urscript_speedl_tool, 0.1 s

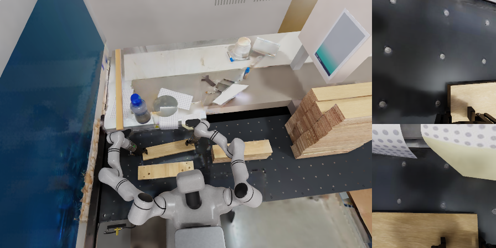R 7 1267 541, -21 97 9, 96 18 23, 51. L -326 1268 469, 28 96 6, 93 -29 21, 32. Camera 1288, -2 87 49, 100 2 0

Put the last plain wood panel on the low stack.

speedl(in_tool([0.003, 0.000, -0.036, 0.00, 0.00, 0.00]), a=5) # right
rq_move(50) # right
speedl(in_tool([-0.006, 0.003, -0.032, 0.00, 0.00, 0.00]), a=5) # left
rq_move(128) # left
